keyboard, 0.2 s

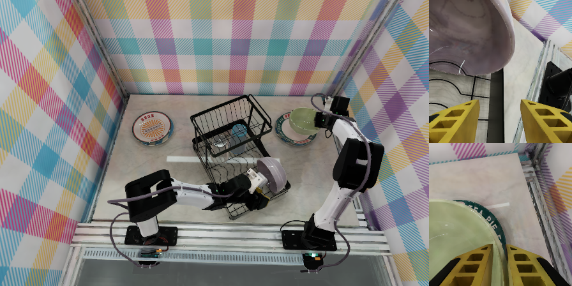R 496 845 649, 15 74 65, 98 -3 -20, 12. L 186 861 289, 84 52 16, 43 -44 -79, 41. Camera 962, -1 85 53, 100 1 0

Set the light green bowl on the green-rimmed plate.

R> a1 r3 w3 i1 x12
